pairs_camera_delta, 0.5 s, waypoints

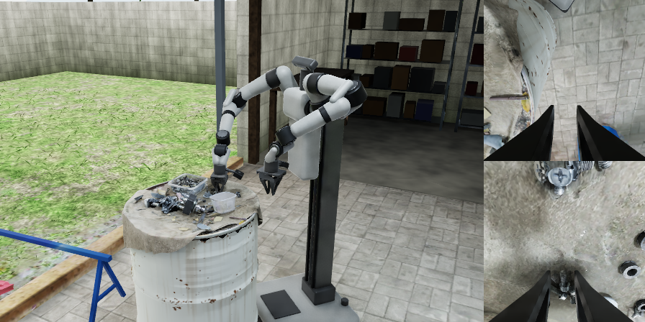R -102 139 1975, -1 94 35, -18 34 -92, 22. L 115 122 1685, 0 94 33, 83 19 -53, 21. Camera 823, 0 -94 -34

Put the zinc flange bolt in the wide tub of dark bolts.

R: position x=+1 y=+3 z=+0 rotation rx=+0.0 ry=-0.2 rz=-0.1 grip=-22 | L: position x=+0 y=-1 z=+0 rotation rx=+0.0 ry=+0.0 rz=-0.1 grip=-1
